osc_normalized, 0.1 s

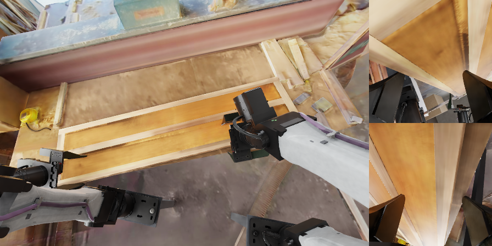R 254 -56 28, 33 11 -94, -88 -32 -34, 87. L 70 401 37, 40 -15 -90, 92 4 40, 87. Camera 49 4 560, 40 16 -90, 18 -98 -9

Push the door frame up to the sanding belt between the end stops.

[0.002, 0.002, -0.002, 0.000, 0.000, 0.000, -1.00, 0.000, 0.000, 0.000, 0.000, 0.000, 0.000, -1.00]
